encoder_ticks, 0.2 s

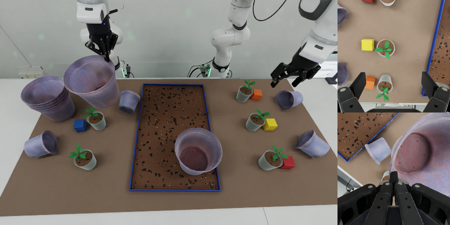R joints 5 -19 12 -106 -1 90 -30, 433 -260 388, 4 -6 -100, 74 -67 7, 2. L joints 5 -2 -5 -93 -3 92 2, 553 437 340, -1 -3 -100, 3 -100 3, 88. Camera 1003 -44 802, -58 4 -81, 4 100 2
2106,1827,2187,840,2041,3069,1703,2,2110,2025,1987,991,2019,3098,2070,88

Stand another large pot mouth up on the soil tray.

2165,1860,2213,823,2057,3152,1552,0,2110,2025,1987,991,2019,3098,2070,88
